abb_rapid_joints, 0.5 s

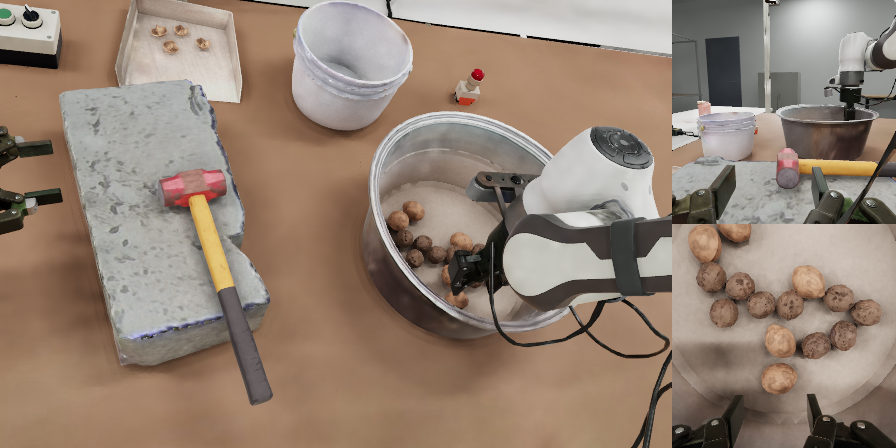R joints 4 -11 9 -166 6 154 7, 336 -451 77, 0 0 -100, 3 -100 0, 56. L joints -41 20 18 -145 -126 96 164, 435 134 186, 24 -97 0, -97 -24 0, 66. Camera -18 11 847, 49 -28 -83, -12 -96 25
T_ROB_R: MoveAbsJ [4.2,-11.2,8.8,-166.1,5.8,154.5,6.9], vmax, fine, tool0;
T_ROB_R: g_MoveTo 56.0;
T_ROB_L: MoveAbsJ [-40.5,19.8,18.0,-145.2,-125.5,96.3,164.1], vmax, fine, tool0;
T_ROB_L: g_MoveTo 65.8;

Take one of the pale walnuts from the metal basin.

T_ROB_R: MoveAbsJ [3.5,-2.1,8.8,-165.2,3.8,162.5,8.0], vmax, fine, tool0;
T_ROB_R: g_MoveTo 55.7;
T_ROB_L: g_MoveTo 65.9;
